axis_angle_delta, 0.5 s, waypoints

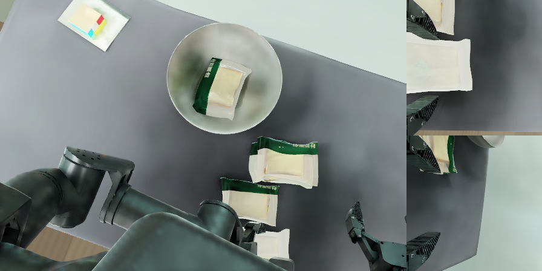R 259 -345 183, 79 12 -60, 16 -99 1, 105. L 57 -164 19, 13 -45 -88, -96 -27 0, 100. Camera 155 31 947, 15 5 -99, 34 -94 0

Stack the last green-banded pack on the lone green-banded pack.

right position: 0.0 0.0 0.0
left position: 2.2 1.4 4.1; rotation: 0.51 -0.04 0.86 0.4; gripper: 10.0
